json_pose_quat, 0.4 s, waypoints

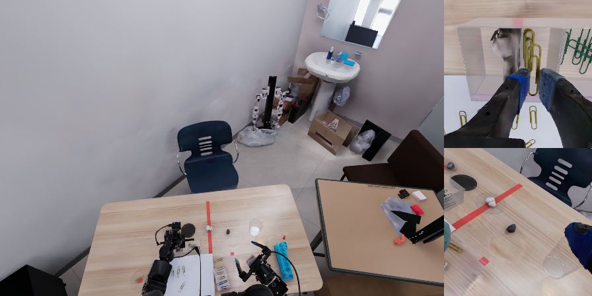R 238 -155 226, 82 51 -24, 56 -77 29, 94. L 349 161 68, 15 0 -99, 2 -100 0, 8. Camera -83 -59 1281, 67 -4 -74, -9 -100 -3
{"right": {"position": [0.238, -0.155, 0.226], "rotation": [0.077, -0.715, -0.328, -0.612], "gripper": 0.094}, "left": {"position": [0.349, 0.161, 0.068], "rotation": [0.001, 0.997, 0.009, 0.074], "gripper": 0.008}}

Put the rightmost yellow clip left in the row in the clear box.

{"left": {"position": [0.349, 0.160, 0.055], "rotation": [0.001, 0.997, 0.006, 0.078], "gripper": 0.003}}
